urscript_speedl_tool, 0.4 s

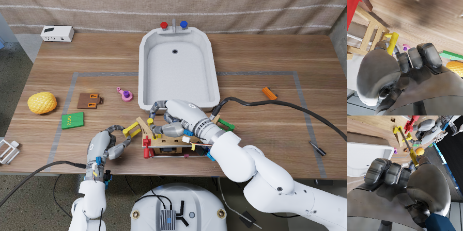R -71 583 277, -71 71 0, 1 1 -100, 14, tips -45 -150 231, -44 -170 231, -20 -142 134, 1 -143 131, 21 -149 123. L -181 773 319, 55 69 47, -63 -2 78, 15, tips -62 153 217, -62 178 218, -32 149 122, -11 150 120, 9 156 112. Camera 845, -1 89 46, 100 1 0

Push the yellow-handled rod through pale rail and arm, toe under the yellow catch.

speedl(in_tool([0.015, 0.000, 0.017, 0.02, 0.00, 0.02]), a=5) # right
rq_move(255) # right
set_thumb([0.000, 0.000, 0.000]) # right
set_index([0.000, 0.000, 0.000]) # right
set_middle([0.000, 0.000, 0.000]) # right
set_ring([0.000, 0.000, 0.000]) # right
set_little([0.000, 0.000, 0.000]) # right
speedl(in_tool([0.000, 0.000, 0.000, 0.00, 0.00, 0.00]), a=5) # left
rq_move(255) # left
set_thumb([0.000, 0.000, 0.000]) # left
set_index([0.000, 0.000, 0.000]) # left
set_middle([0.000, 0.000, 0.000]) # left
set_ring([0.000, 0.000, 0.000]) # left
set_little([0.000, 0.000, 0.000]) # left
